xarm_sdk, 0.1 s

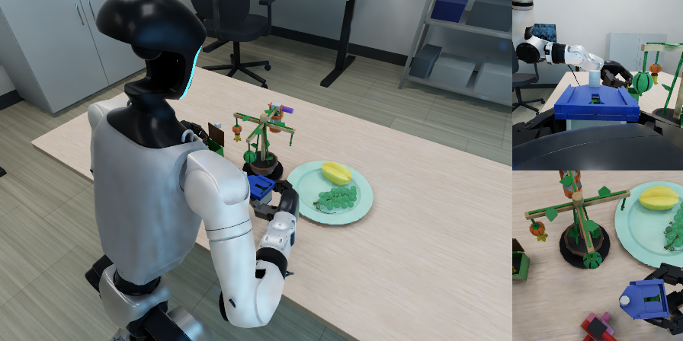R 191 -58 118, -3 100 3, 100 3 2, 47, tips -36 55 134, -38 110 127, -59 42 53. L 280 238 60, 60 -70 -38, 75 66 -2, 13, tips 24 74 117, 24 95 119, 54 44 49. Camera -220 -413 694, 55 48 -68, 66 -75 0
right.set_servo_cartesian([190.9, -58.3, 117.6, 26.6, -87.8, -114.6])
right.set_gripper_position(422)
right.move_thumb(-35.8, 55.2, 134.5)
right.move_index(-37.9, 109.9, 127.0)
right.move_middle(-59.1, 42.1, 53.0)
left.set_servo_cartesian([280.5, 238.4, 60.4, -176.6, 67.6, 134.4])
left.set_gripper_position(115)
left.move_thumb(23.5, 73.8, 116.7)
left.move_index(23.7, 94.8, 118.9)
left.move_middle(54.4, 44.2, 48.6)

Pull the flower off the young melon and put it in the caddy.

right.set_servo_cartesian([190.7, -58.0, 117.6, 27.4, -87.7, -115.4])
right.set_gripper_position(0)
right.move_thumb(-35.8, 55.5, 134.4)
right.move_index(-38.1, 110.4, 127.1)
left.set_servo_cartesian([280.4, 238.5, 60.3, -176.6, 67.6, 134.2])
left.set_gripper_position(299)
left.move_thumb(24.7, 68.4, 118.0)
left.move_index(25.0, 99.1, 120.2)
